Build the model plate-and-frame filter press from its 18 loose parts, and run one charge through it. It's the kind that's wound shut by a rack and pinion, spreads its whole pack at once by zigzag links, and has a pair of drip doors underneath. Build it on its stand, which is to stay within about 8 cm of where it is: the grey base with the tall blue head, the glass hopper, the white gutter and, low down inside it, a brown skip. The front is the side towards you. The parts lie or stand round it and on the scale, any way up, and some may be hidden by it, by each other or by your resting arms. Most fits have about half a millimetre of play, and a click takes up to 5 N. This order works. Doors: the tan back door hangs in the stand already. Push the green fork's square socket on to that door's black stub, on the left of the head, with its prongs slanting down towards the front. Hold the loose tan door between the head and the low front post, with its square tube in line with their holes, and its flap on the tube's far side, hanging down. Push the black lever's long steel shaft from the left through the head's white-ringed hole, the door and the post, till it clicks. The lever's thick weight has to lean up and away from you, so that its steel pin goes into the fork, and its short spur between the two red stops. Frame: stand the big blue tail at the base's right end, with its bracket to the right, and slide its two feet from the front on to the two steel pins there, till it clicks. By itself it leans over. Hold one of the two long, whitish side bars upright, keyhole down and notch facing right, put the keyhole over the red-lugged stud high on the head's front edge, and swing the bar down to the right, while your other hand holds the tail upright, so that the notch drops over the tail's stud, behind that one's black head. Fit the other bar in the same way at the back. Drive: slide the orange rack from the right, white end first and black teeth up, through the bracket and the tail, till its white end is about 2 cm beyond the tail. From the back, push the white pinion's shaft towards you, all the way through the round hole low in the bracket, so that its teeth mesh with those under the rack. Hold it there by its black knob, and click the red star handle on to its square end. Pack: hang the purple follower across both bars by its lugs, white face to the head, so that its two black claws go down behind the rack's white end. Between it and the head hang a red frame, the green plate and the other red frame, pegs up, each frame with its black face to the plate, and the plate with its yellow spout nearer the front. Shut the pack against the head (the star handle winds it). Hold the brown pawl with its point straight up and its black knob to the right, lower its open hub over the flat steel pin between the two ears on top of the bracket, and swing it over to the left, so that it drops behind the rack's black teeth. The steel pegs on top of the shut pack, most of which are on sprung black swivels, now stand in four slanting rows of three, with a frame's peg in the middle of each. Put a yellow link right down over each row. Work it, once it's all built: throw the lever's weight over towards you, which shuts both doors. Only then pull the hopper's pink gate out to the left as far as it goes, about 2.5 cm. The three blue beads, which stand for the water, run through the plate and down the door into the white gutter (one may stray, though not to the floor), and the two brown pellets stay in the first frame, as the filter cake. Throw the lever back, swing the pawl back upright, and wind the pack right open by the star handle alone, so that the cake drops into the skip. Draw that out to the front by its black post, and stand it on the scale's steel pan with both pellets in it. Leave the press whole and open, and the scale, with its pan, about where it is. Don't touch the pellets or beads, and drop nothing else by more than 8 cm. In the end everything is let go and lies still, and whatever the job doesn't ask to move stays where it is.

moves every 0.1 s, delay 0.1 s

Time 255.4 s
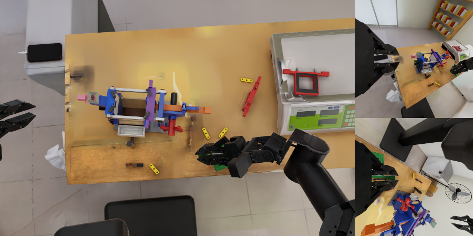C578 R518756275423564500466459585015e587670215 L403703300545576546484558420023e328683205

R486480498513498506490 L522463497492493500500
R481475499516497508490 L525458496488491499500
R477471499517497509490 L530453495488490500500e531465554
R476471500517497509490 L530453495489489501500e537460548
R473469499517496508490 L531457495489490500500
